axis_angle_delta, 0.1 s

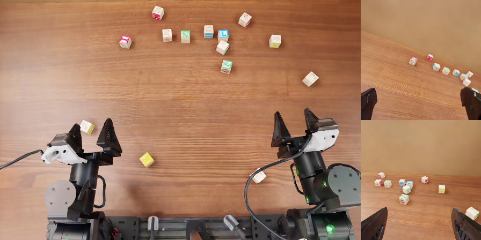R 256 -224 206, 99 13 -9, 13 -99 -3, 68. L 243 244 182, 100 -4 -8, -1 -93 38, 95. Camera 64 30 787, 30 1 -95, -1 -100 -1

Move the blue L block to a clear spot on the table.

right position: 4.3 1.3 4.1; rotation: 0.23 0.96 -0.15 8.9; gripper: 4.1
